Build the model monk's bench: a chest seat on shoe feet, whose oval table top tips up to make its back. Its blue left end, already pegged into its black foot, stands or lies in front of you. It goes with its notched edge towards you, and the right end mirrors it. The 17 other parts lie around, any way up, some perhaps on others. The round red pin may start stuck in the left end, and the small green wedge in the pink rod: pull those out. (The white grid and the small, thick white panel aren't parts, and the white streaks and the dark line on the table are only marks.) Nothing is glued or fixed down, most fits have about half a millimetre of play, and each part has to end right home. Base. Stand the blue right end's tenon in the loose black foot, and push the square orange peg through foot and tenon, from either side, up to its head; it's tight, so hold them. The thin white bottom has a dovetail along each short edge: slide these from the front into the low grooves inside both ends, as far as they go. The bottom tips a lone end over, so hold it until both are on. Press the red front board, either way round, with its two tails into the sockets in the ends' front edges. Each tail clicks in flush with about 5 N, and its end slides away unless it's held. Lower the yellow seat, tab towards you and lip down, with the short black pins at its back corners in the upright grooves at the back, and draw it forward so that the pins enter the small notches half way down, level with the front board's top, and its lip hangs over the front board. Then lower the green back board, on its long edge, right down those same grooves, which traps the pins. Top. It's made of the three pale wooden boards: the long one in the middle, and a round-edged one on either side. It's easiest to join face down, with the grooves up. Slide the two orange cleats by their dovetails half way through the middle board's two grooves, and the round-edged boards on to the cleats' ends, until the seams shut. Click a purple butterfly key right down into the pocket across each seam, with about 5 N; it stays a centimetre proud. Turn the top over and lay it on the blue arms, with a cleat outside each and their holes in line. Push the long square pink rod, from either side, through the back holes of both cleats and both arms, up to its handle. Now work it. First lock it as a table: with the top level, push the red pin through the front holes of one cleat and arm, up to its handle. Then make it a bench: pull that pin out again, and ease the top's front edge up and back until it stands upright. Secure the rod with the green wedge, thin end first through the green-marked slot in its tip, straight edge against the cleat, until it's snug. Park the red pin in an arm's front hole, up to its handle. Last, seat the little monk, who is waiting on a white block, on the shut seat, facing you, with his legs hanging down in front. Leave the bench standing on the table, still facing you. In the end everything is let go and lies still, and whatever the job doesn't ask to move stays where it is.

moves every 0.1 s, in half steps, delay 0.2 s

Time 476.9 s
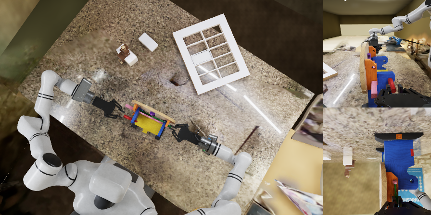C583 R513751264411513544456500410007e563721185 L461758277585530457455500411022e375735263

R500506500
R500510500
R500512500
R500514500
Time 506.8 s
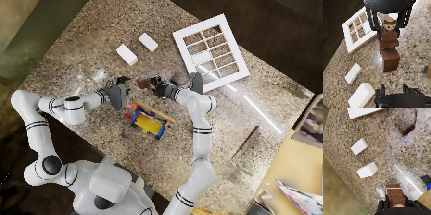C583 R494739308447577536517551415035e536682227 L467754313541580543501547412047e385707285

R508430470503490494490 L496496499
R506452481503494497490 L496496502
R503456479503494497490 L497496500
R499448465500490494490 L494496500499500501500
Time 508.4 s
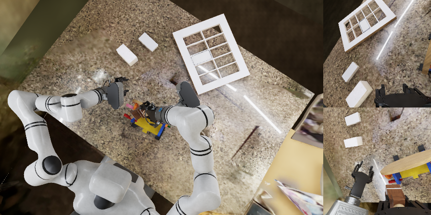C583 R487714275455588512555538426035e536664220 L465753311540583539499543410047e384705284

R489556464492482485490 L496498502499500501500
R488560465492480485490 L494498500
R491564474492482485490 L494498500499500501500
R494570476491482484490 L494498500
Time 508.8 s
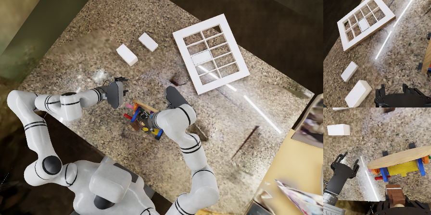C583 R485724266463593500568527432035e534666222 L464753311539584538498542409047e384704284

R496570478492480485490 L494498500497500503500
R498570485493478483490 L494498500
R501570490495480482490 L496498502
R500562492495484485490 L496498502499500501500
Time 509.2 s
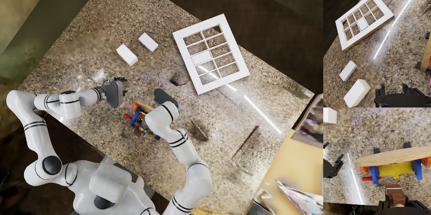C583 R484738261475596490580515441035e531671226 L464753311538585536498540408047e383704285

R497538495497488492490 L494498500
R500530500498492493490 L496498502
R504532504500492492490 L497498500
R504532504498492493490 L496500499
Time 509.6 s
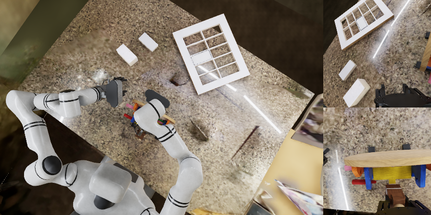C583 R484748259485598485586505449035e526675229 L463753311538585535498539408047e383703285

R502524504498494496490 L494500500499500501500
R502518504498496496490 L496500502
R503514505 L495498503
R505512507 L497498500
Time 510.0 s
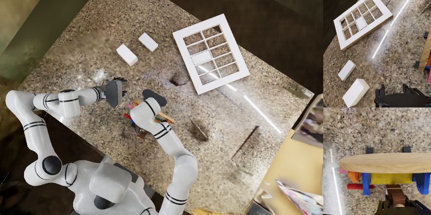C583 R485754260490598483588501453035e523677231 L463753310538586535497538408047e383703284

R505512510 L496498502499500501500
R505514510 L494500500
R505512510 L496498502
R503508505
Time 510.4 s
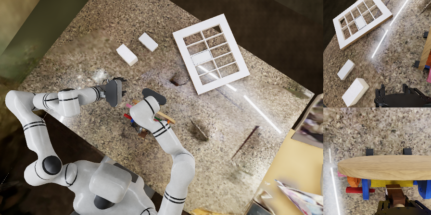C583 R486756261491598483589500454035e522678232 L462753310538586534497537407047e383703284

R503504503
hold
hold
hold
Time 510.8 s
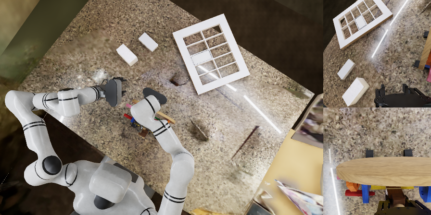C583 R486757262491598483589500454035e521679232 L462753310537586534497538407047e383703284

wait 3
R500502503
R503504505
R503506505
R503506505
R500506503
R500506500
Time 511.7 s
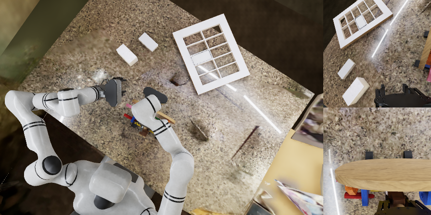C583 R487758263491598483589500454035e521680232 L462753310537586534497538407047e383703284

R500506500
R500504500
hold
hold
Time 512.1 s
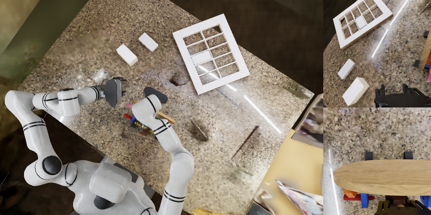C583 R487759263491598483589500454035e521680232 L462753310537586534497538407047e383703284

hold
hold
R500502500501502499514
R500500500501502499510
R500500500500500500508
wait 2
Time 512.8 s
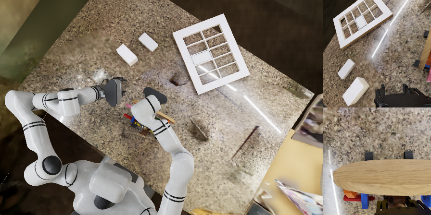C583 R487760263491598483588500453043e521680232 L462753310537586534497538407047e383703284

hold
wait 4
R503476503
R506452508
R511432502504500501500
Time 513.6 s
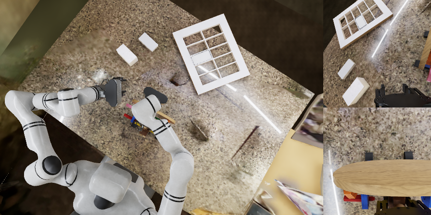C583 R487759263491598483589500453044e521680232 L462753310537586534497538407047e383703284

R518426489507500501500
R547432472511502502500
R567440461514502502500
R580464467514504499500
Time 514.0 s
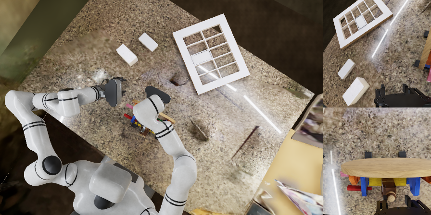C583 R490747261490599486589502454044e525674229 L462753310537586534497538407047e383703284

R574484477513504501500
R566494484511502502500
R543496490507502501500
R534498498506502500500
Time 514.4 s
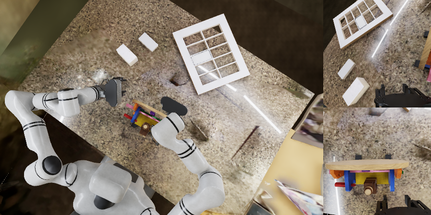C583 R504741255490599494588506453044e541668218 L462753310537586534497538407047e383703284

R531500504507502501500
R534502504507502501500e529512480
R529502504506502500500e522514485
R524504500
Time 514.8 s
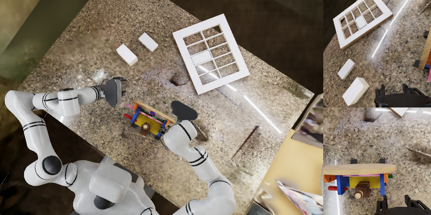C583 R511740254489599499588509453044e548669213 L462753310537586534497538407047e383703284

R518502500503500500500
R516500501
R516500503504502501500
R516500503
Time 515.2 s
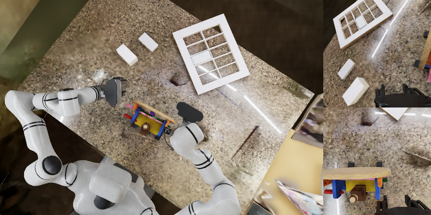C583 R516741255490599501588510453044e551670211 L462753310537586534497538407047e383703284

R516500503504500498500
R509498502
hold
hold
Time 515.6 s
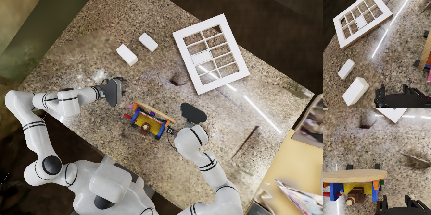C583 R518741255490599503588510453044e553670209 L462753310537586534497538407047e383703284

hold
hold
hold
hold
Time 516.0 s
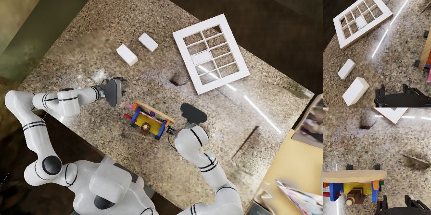C583 R519741255490599503588511453044e553670208 L462753310537586534497538407047e383703284

hold
hold
hold
hold
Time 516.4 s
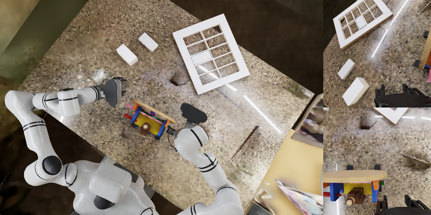C583 R519741255490599504588511453044e553670208 L462753310537586534497538407047e383703284

hold
hold
hold
hold
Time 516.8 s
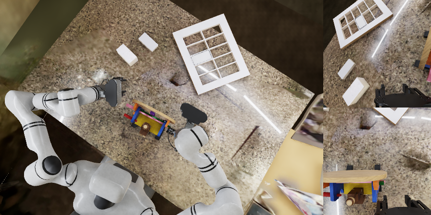C583 R519741255490599504588511453044e553670208 L462753310537586534497538407047e383703284

done
